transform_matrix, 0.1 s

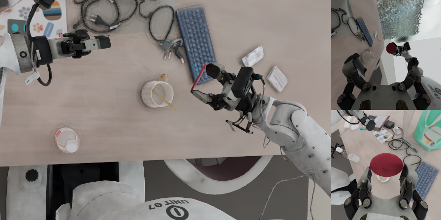R 360 -194 247, 44 76 -48, 81 -56 -15, 81. L 429 70 248, 28 -96 -6, -16 -11 98, 120. Camera 307 201 877, -4 -42 -91, 3 -91 42
right matrix: 0.384 0.812 0.439 0.360 0.325 -0.564 0.759 -0.194 0.864 -0.149 -0.481 0.247; gripper: 0.081
left matrix: 0.948 -0.156 0.276 0.429 0.262 -0.107 -0.959 0.070 0.179 0.982 -0.061 0.248; gripper: 0.120

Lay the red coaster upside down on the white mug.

right matrix: 0.306 0.853 0.423 0.368 0.300 -0.508 0.808 -0.158 0.903 -0.120 -0.411 0.252; gripper: 0.041
left matrix: 0.968 -0.108 0.225 0.426 0.223 -0.034 -0.974 0.058 0.113 0.994 -0.009 0.248
